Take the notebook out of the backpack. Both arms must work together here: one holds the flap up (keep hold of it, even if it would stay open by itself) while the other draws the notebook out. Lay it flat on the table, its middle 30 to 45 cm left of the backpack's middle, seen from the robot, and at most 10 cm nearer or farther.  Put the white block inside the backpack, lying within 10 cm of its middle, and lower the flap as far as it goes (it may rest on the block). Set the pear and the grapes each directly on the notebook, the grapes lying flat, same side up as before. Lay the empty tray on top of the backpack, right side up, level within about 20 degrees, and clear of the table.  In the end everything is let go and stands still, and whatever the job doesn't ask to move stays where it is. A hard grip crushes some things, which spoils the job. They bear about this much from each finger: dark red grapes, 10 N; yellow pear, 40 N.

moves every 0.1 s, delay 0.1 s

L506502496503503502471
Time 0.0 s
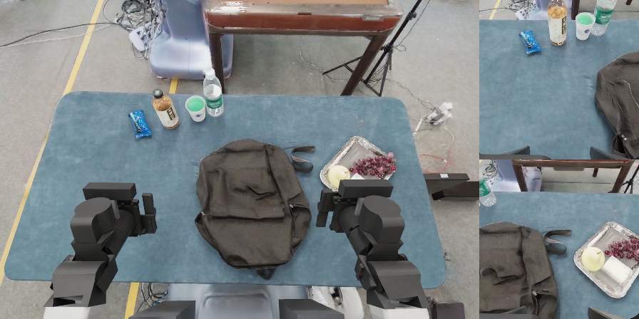C567 R561662286501564577600499500073 L437668283500568573600501499073

L511503491505507505471
L519511481507512509484
L522523474506514513505
L522530472506515515500
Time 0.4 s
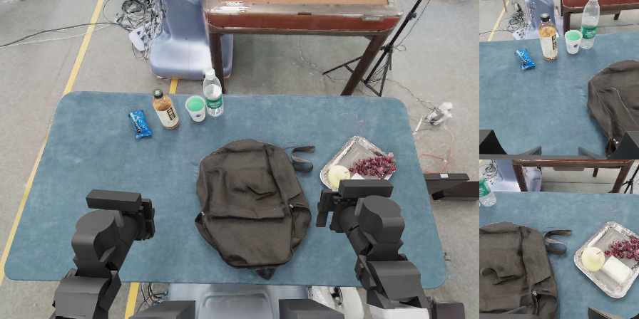C567 R561662286501564577600499500073 L443663282505558581599506490045

L520531472506514516500
L519530473507514517500
L518530474508513518500
L517530474508513519500
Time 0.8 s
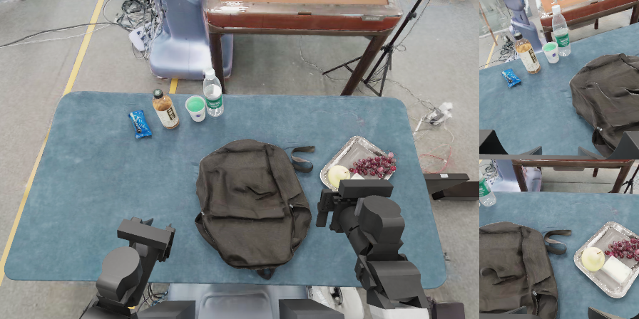C567 R561662286501564577600499500073 L455666273516544588593523471043

L516531474508512519500
L516530476508512520500
L515531477509512520500
L514531478509511520500
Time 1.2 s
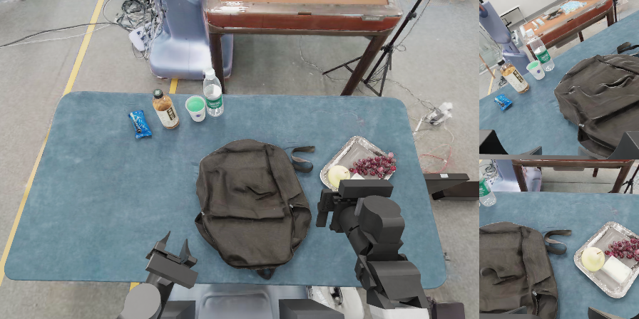C567 R561662286501564577600499500073 L465669266528533590582541460043

L514531478510511521500
L514530478510511521500
L513530478511511522500
L513530479512511522500
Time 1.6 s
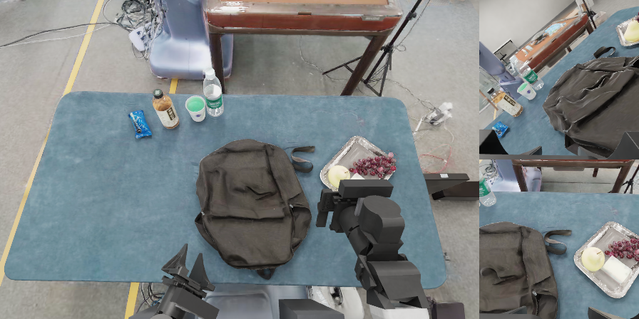C567 R561662286501564577600499500073 L475672258540524588567557454043

L514530480513511522500
L514531481513510523500
L514532481513510524500
L514532483514511524500
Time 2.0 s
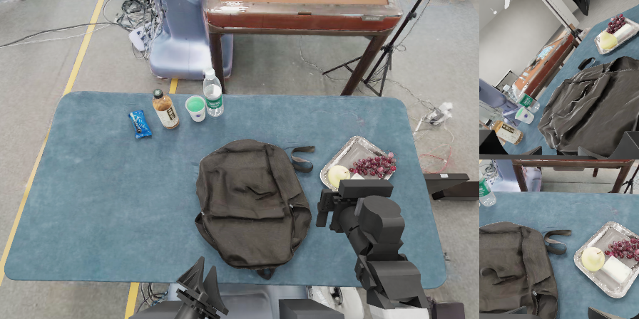C567 R561662286501564577600499500073 L483674252551516584554570454043

L515535485514511525500
L516536487515512525500
L518537487515513526500
L521540488514512525500
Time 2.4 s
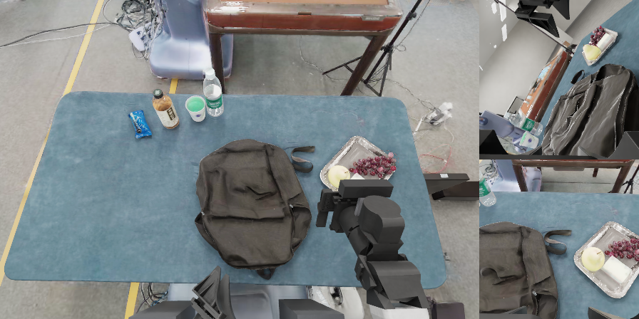C567 R561662286501564577600499500073 L493678246562510578535585461043

L526541489512512523500
L518539491509509520500
L517540493508509520500
L517537495507509517500
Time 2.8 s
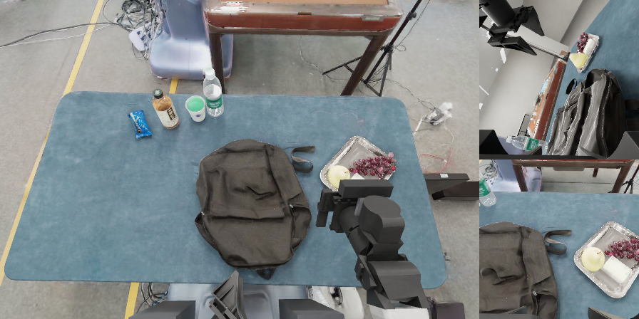C567 R561662286501564577600499500073 L503683245567509574522592469043

L519537495506509517500
L511530495504508514500
L510523496504507511500
L511518497504506508500
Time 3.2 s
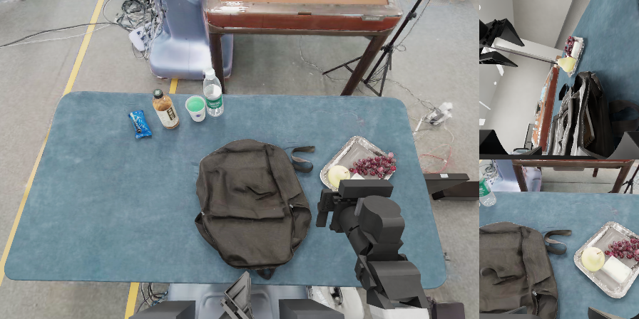C567 R561662286501564577600499500073 L508689245571512570512595472043

L511521498503506509500
L510518499502505509500
L511513498502505506500
L510510499502504505500
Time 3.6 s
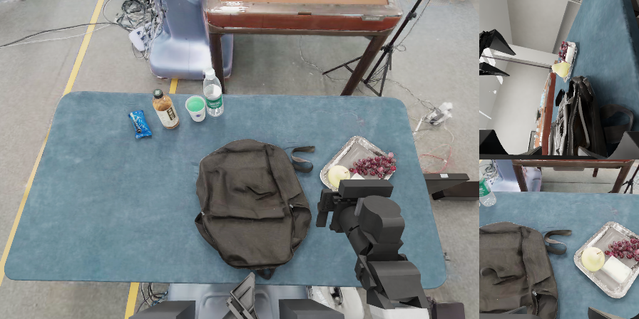C567 R561662286501564577600499500073 L511693244573514567505596474043

L508513500502504506500
L507513500502504506500
L506513501502503505500
L503511501501502505500
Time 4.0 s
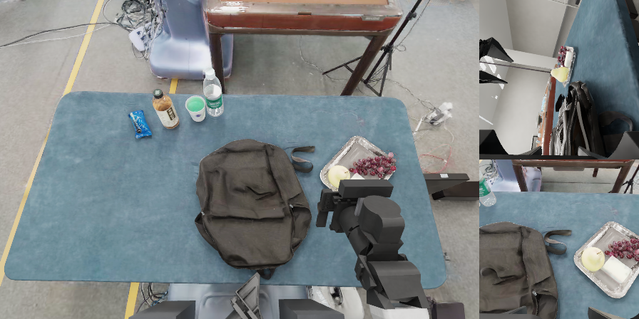C567 R561662286501564577600499500073 L515694244575513565503597477043

L501510501500502505500
L500509501500501504500
L499509501500501504500
L499508501500501504500
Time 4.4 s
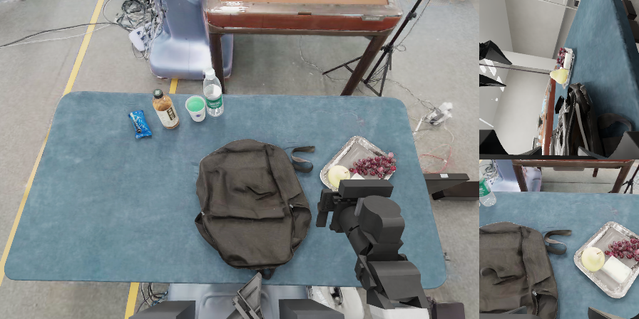C567 R561662286501564577600499500073 L515694244575514564502597477043

L499509501500501504500
L499509501500501504500
L498509501500501504500
L498509501500500504500
L498509501500500504500
L498509501500500504500
L498509501500500504500
L498509501500500504500
L498509501500500504500
L498508501500500503500
L498506501
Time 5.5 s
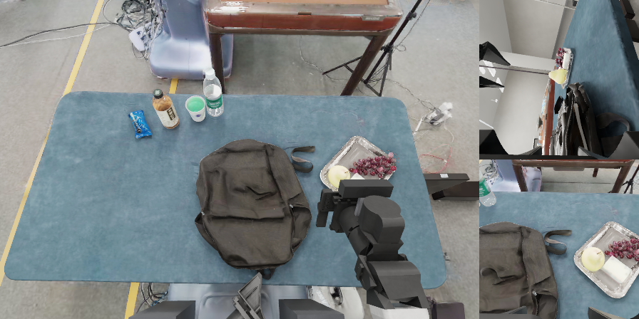C567 R561662286501564577600499500073 L515695244575515564500597477043

L499504501
L499502500
L499502500
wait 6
L501502504
L502502507
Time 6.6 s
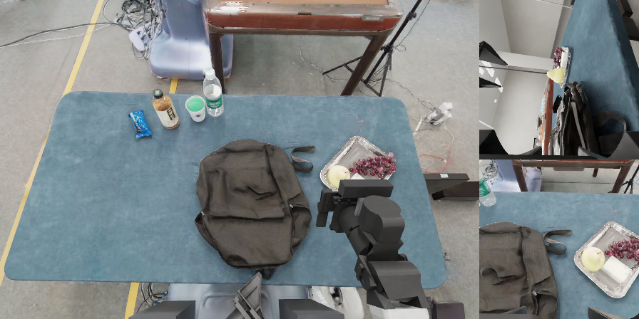C567 R561662286501564577600499500073 L515696244575516564499597477043

L506503511
L510501513
L512500514
L512499512
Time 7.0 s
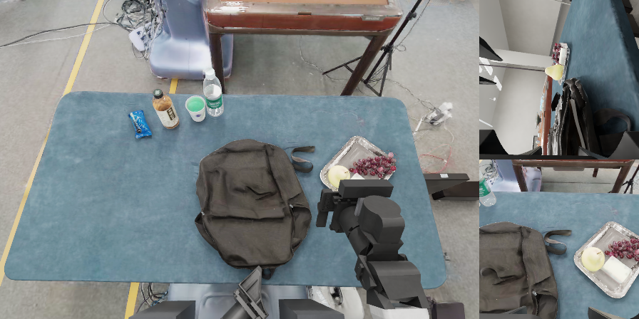C567 R561662286501564577600499500073 L516698249574517566499597477043

L511499509
L509498504
L507499504
L507499505
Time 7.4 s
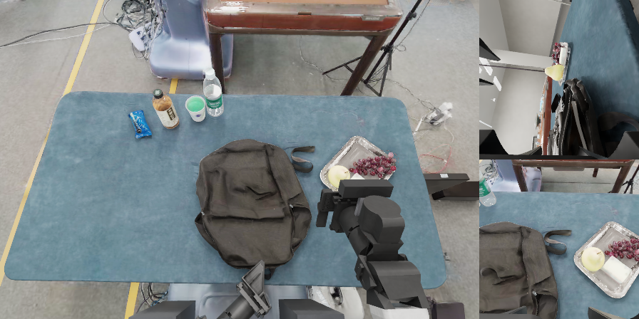C567 R561662286501564577600499500073 L518699252574517565498597477043

L507499507
L508499507
L507499505
L506498503500502499495
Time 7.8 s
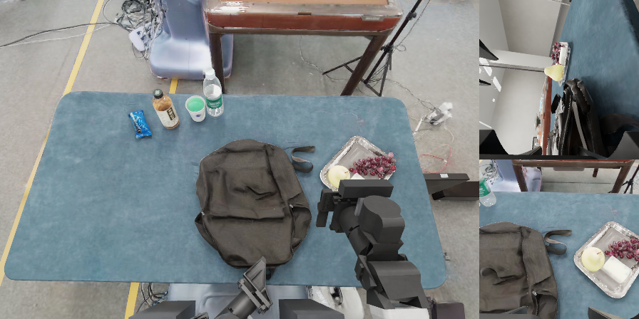C567 R561662286501564577600499500073 L519699255574517565498597477043

L504498501500502499495
L504497500500501499489
L504497500500501499489
L503497500500501499489
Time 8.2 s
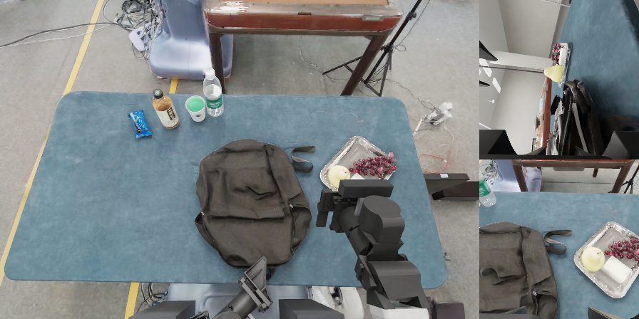C567 R561662286501564577600499500073 L519699255575517564498597476023

L503498500500501499489
L503498500500500499495
L502498500500500500492
L502497500500500499495
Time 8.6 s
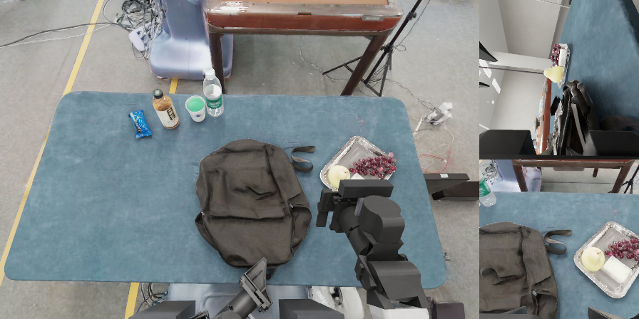C567 R561662286501564577600499500073 L520699255575517564498597476010

L502497500500500499494
L502497500500500499495
L502497500500500499495
L502497500500500499495
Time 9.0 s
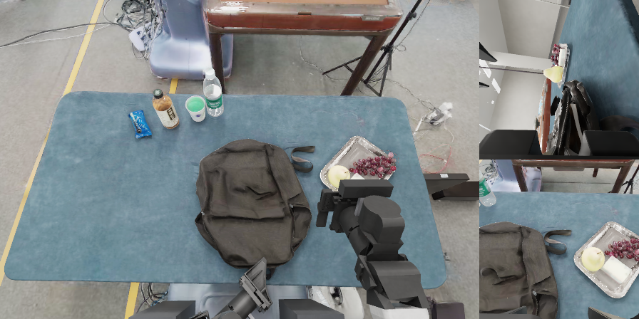C567 R561662286501564577600499500073 L520699255575517564498597476008

L502497500500500499505
L502497500
L502497500
L502497500
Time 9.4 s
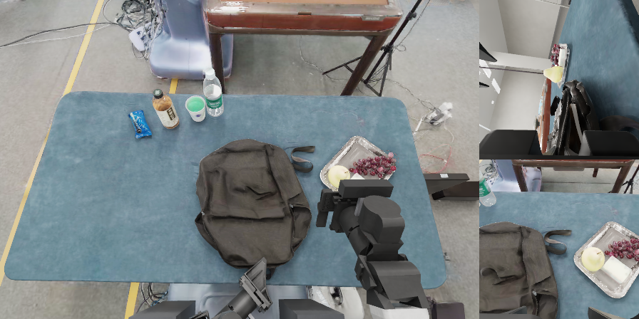C567 R561662286501564577600499500073 L520699255575517564498597476008

L502497500
L502497500
L502497500
L501497500
L501497500
L501497500
L501497500
L501497500
L501497500
L501497500
L501497500
L501497500
L501497500
L501497500
L501498500
L500498500
L500498500
L500498500
L500498500
L500498500
L500498500
L500488501496499499500
L500478502491498499500
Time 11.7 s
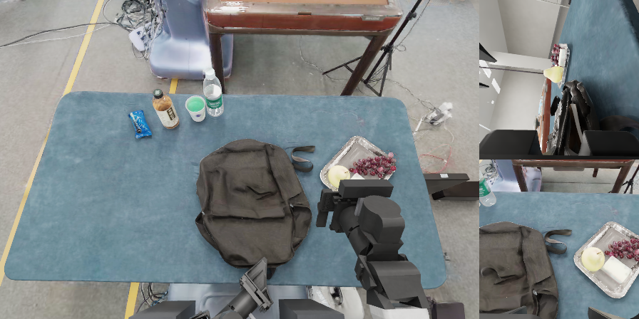C567 R561662286501564577600499500073 L520699255575519564497597475008

L501465506485498497500
L501461510482498496500
L501467510486498495500
L503468511485499495500
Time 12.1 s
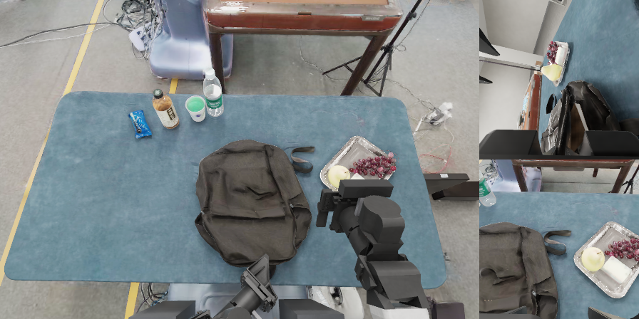C567 R561662286501564577600499500073 L520687258573529562499591458008

L503470513482499497500
L503474510485499496500
L504469513485499495500
L503470517481499497500
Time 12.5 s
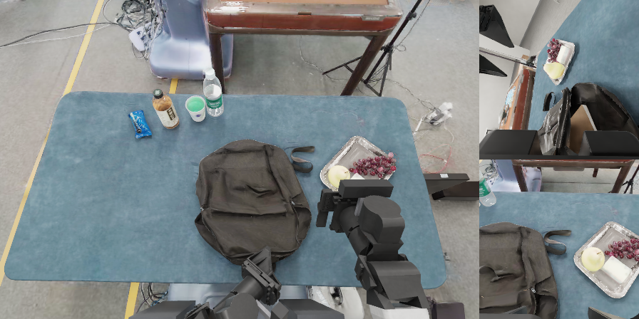C567 R561662286501564577600499500073 L521680261572538558501583444008

L503476513485499496500
L506474515485500495500
L505479517480500497500
L507477523475499497500
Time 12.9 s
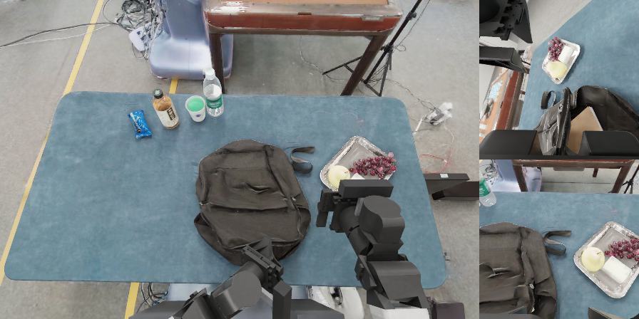C567 R561662286501564577600499500073 L520670267571547552504572431008

L508477526475499497500
R498502498500496497471 L509481527474499497500
R495505497500492494471 L508485527474499497500
R492509494500487489485 L508489527473499497500
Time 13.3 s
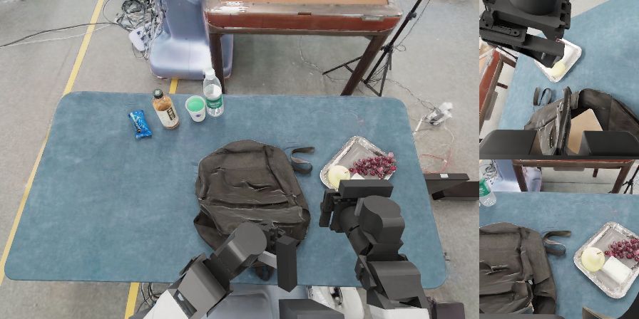C567 R561661286501563577600498501049 L520660276570558541507552415008

R488515491499483485507 L509491528473499497500
R488522488497480483500 L509498518481500497500
R489524489496479481500 L509504508489501496500
R490523489496479481500 L507508500494501498500
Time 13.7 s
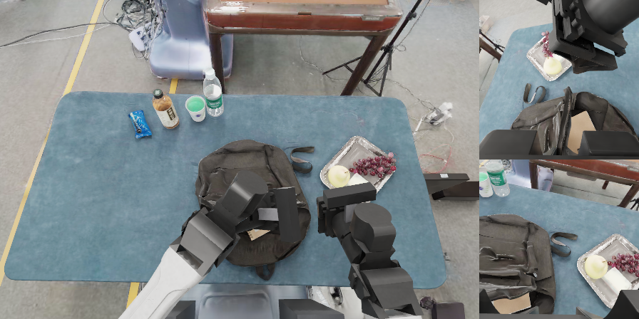C567 R557663284495562579597485517045 L520654285570565529511531406008

R489522489497479481500 L506509498495501499500
R489522489497479481500 L506509498496501499500
R490522489497479480500 L506509499496502499500
R491522489498479480500 L506509498496502499500
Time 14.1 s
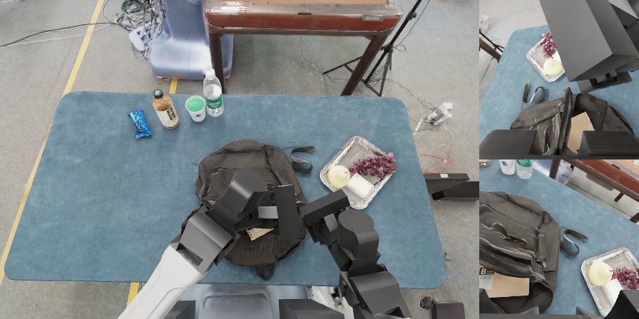C567 R552667281489563576587470538045 L520654285571565529511530405008

R491522489498479480500 L506509498496502499500
R491521489498479480500 L506509498496502499500
R491522489498479479500 L506509498496502499500
R492522489498479479500 L506509498496502499500
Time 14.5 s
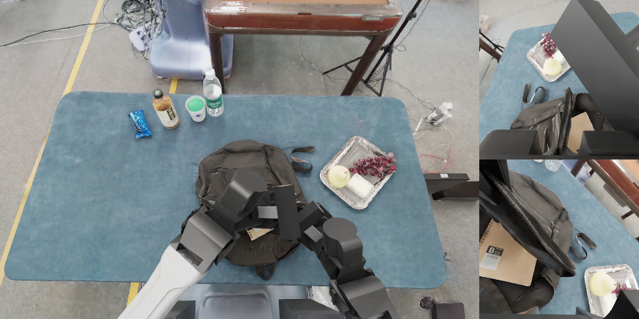C567 R548671278484566574570455555045 L520654285571564529511530405008

R492522489498479479500 L506509498496501500500
R493522491498479480500 L505508499497501500500
R493522491498479480500 L503505500
R493522492498479480500 L501502500
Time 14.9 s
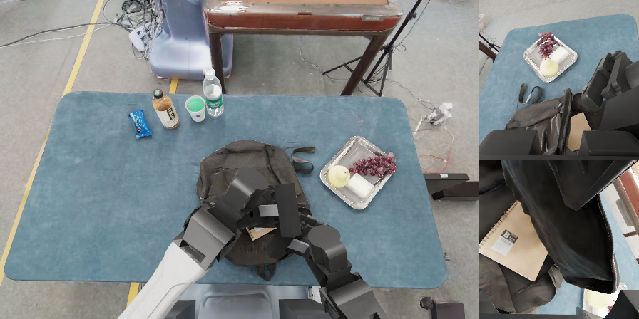C567 R544675275480569569544443570045 L521656285571565526511527404008

R492522493499479480500 L501502500
R493522494499479479500 L501502500
R494523494498479479500 L501502500
R492526496498481481500 L501502500
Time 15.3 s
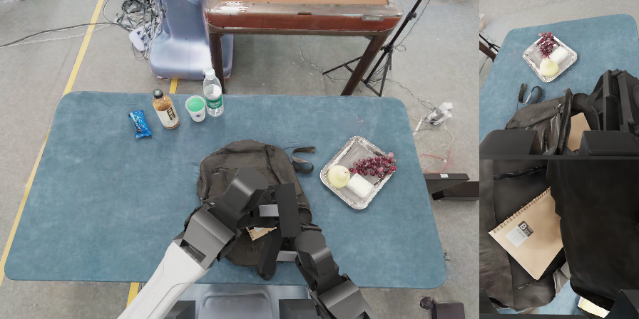C567 R541679273477572566517437575045 L521656285571565526511527404008

R490531497498482482500 L501502500
R488537500497485483500 L502502499
R489542501496487484500 L501502500
R491541503496489486500 L501502500
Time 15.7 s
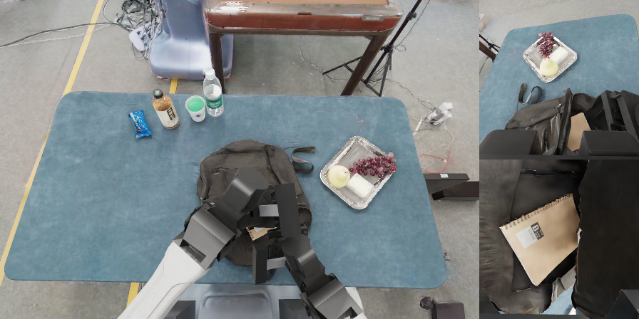C567 R536684274476573564498434575045 L521656285571565526511527404008

R494538502495491487500 L501502500
R496533501495492489500 L501502500
R499527498496494491500 L501502500
R500525497496495492500 L501502500
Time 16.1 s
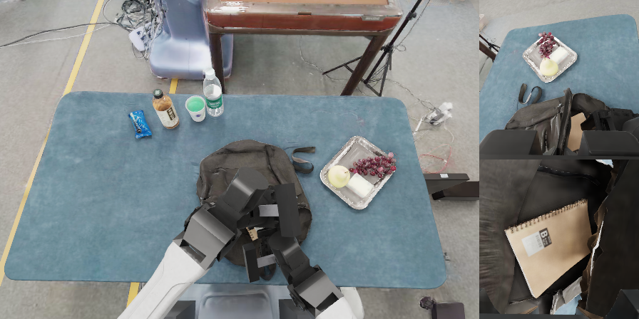C567 R532691277477575562485435574045 L521656285572565526511527404008

R500524498496496493500 L501502500
R500526498496496493500
R500526497495496493500 L500502500
R500526496495496493500 L500502501
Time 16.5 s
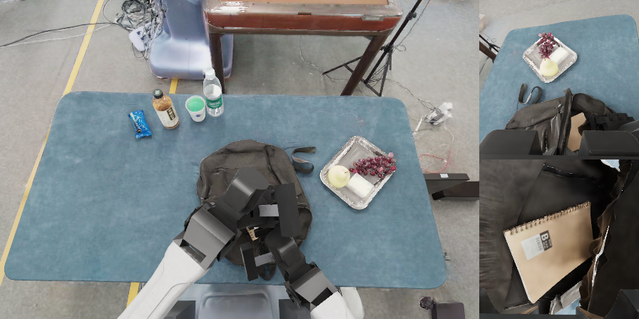C567 R531693279477576561480435573045 L521656285572565526511527404008

R500525496496496493500 L500502501
R500523495496496494500 L500502501
R502522494495497494500
R503520493495498495500
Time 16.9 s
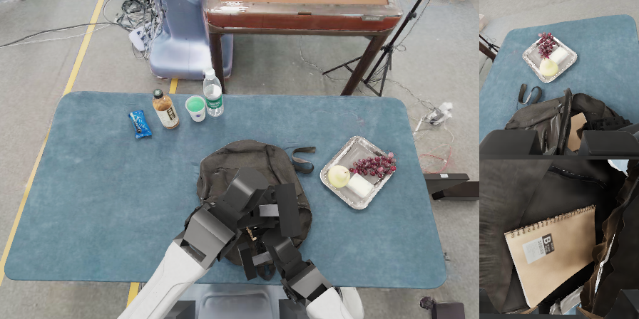C567 R530695280477576560477435573045 L522656285572565526511527404008

R503518493496499496500
R503517493496499496500
R503517493496499496500
R503518493496499496500
R503518493496499496500
R504518493496499496500
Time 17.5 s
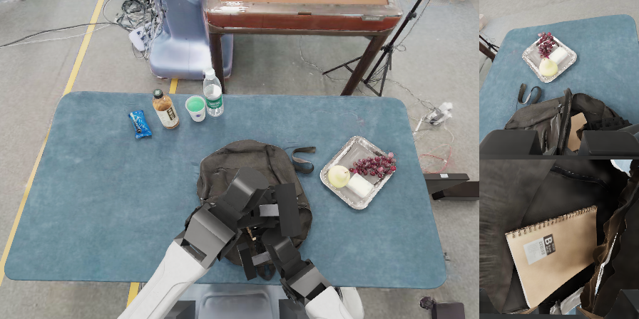C567 R530695280477576560476435572045 L522656285572565526511526404008

R504518492496499496500
R504518492495500496500
R504518492496500496500
R503517493496500496500
R504517493496499496500
R504518493495499497500
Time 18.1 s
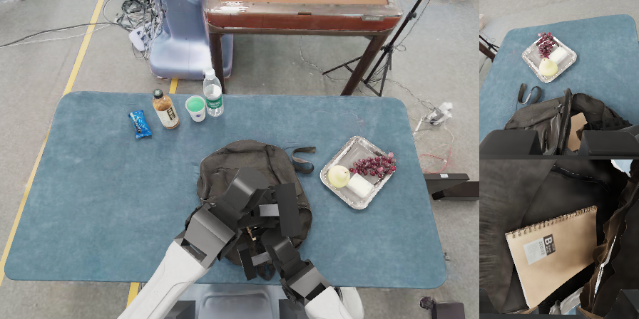C567 R530695280477576561476435572045 L522657285572565526511526404008

R504518493495500497500
R504518493495500497500
R504518493495500497500
R504517493496499497500
R504517493496499497500
R504518493495500497500
R504517493495500497500
R504517493495500497500
R504517493495499497500
R504517493496499497500
R503517493495499497500
R505523491495501497490
R506528490494503497490
R509537488493505496500
R511543486493507496500
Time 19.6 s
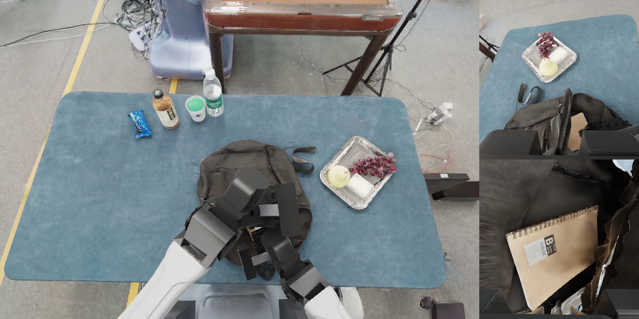C567 R530698280478577561476436573036 L522657285572565526511526404008

R512544485493508496500
R512542485492509496500
R510533487493507497500
R508529489495505497500
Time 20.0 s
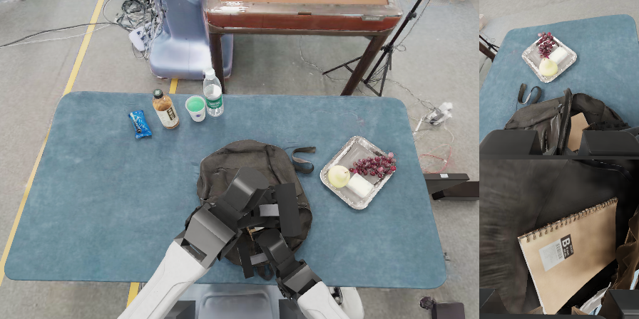C567 R532706278483579559480438576035 L522657285572565526511526404008

R506528491496503497500
R506526490495502497500
R507526489494501497500
R506524491495501497500
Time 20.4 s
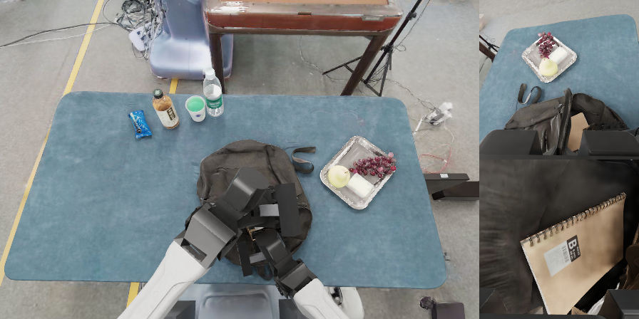C567 R532709278484579560482438577035 L522657285572565526511526404008

R506525491495501497500
R506527490495501497500
R507527490495501497500
R507526490495501497500
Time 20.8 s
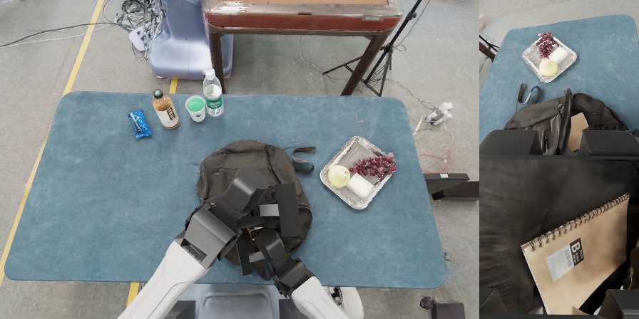C567 R531712279484578560482438576035 L522657285572565526511526404008

R507523489495501497500
R507520489495501497500
R507518489495501497500
R507517489495501497500
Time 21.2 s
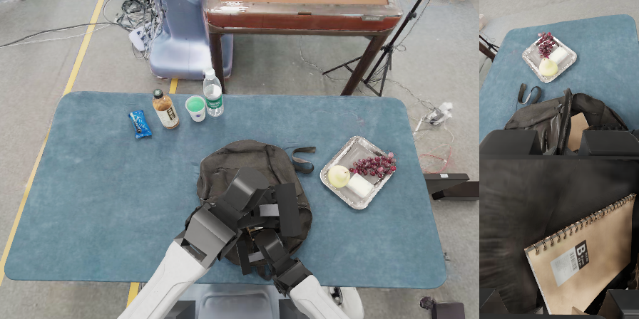C567 R531714279484579560482438577035 L522657285572565526511526404008

R507517490495501497500
R507517490495501497500
R507517490495501497500
R507516490495501497500
R507516490496501497500
R506515490496501498500
R506515490496500497500
